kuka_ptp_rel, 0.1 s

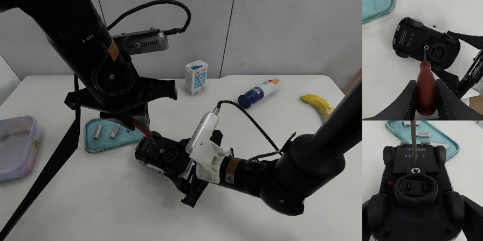R joints 46 113 -21 -6 -60 -19, 234 -16 69, 50 72 -48, 86 -44 24, 80. L joints -48 89 -71 0 62 -44, 229 53 209, 13 -20 -97, -7 -98 19, 19. Camera 3 -15 465, 66 -2 -75, -2 -100 1

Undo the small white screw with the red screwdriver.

R: GRIP(38.5)
L: PTP_REL {A1 0.20, A2 0.02, A3 0.04, A4 0.01, A5 -0.05, A6 10.76}
L: GRIP(6.1)
